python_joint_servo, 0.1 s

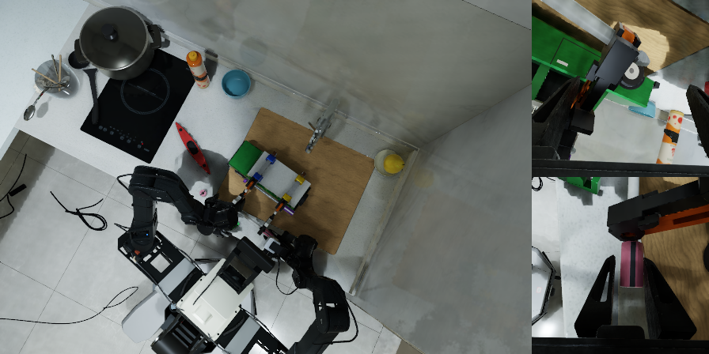R joints 42 105 -43 -32 23 -61, 261 2 46, 4 82 -57, 98 8 18, 23. L joints -57 85 -26 -21 58 115, 268 188 84, 65 10 -76, -48 83 -30, 93. Camera 237 8 1458, 12 10 -99, 65 -76 1
right.servo_j([0.727, 1.829, -0.750, -0.556, 0.403, -1.064])
right.gripper.move(0.023)
left.servo_j([-1.002, 1.485, -0.460, -0.365, 1.007, 2.004])
left.gripper.move(0.093)

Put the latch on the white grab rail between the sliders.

right.servo_j([0.730, 1.830, -0.749, -0.566, 0.396, -1.057])
right.gripper.move(0.000)
